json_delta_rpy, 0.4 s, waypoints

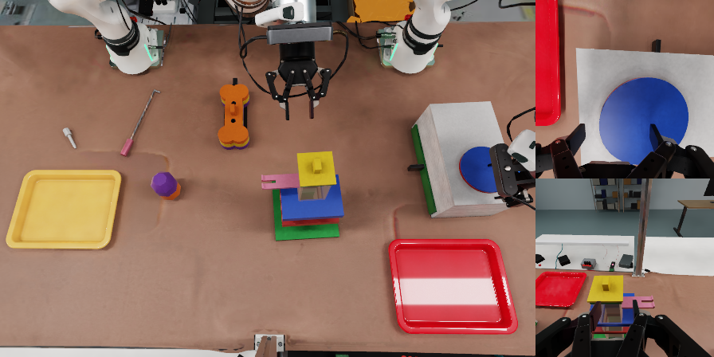R 490 74 418, 83 6 -55, 8 -100 2, 49. L 554 625 177, -17 0 -99, -98 -7 17, 88. Camera 874 25 1039, -35 -3 -93, -1 100 -2

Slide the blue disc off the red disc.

{"right": {"position": {"x": 52.3, "y": 40.3, "z": -25.5}, "rotation": {"roll": 0.8, "pitch": -3.2, "yaw": -0.8}, "grip": 0.57}, "left": {"position": {"x": -1.3, "y": 1.0, "z": -9.6}, "rotation": {"roll": -0.1, "pitch": -0.5, "yaw": -1.1}}}
